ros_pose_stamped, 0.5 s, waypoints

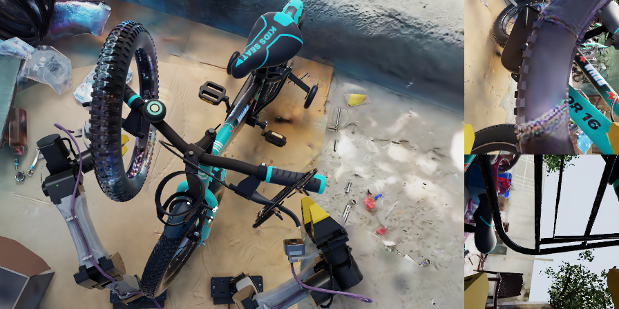R 230 -264 627, 85 49 20, -32 16 93, 80. L 446 188 384, 52 -83 -18, 0 -21 98, 92. Camera 156 -3 1309, 27 -13 -95, -3 -99 13
right_pose: {position: {x: 0.2300, y: -0.2640, z: 0.6269}, orientation: {x: 0.229, y: 0.587, z: 0.606, w: 0.485}}
right_gripper: {position: 0.0799}
left_pose: {position: {x: 0.4462, y: 0.1877, z: 0.3842}, orientation: {x: 0.750, y: 0.170, z: 0.209, w: 0.604}}
left_gripper: {position: 0.0918}

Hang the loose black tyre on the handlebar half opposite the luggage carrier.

left_pose: {position: {x: 0.4395, y: 0.2149, z: 0.3931}, orientation: {x: 0.730, y: 0.167, z: 0.217, w: 0.626}}
left_gripper: {position: 0.0930}
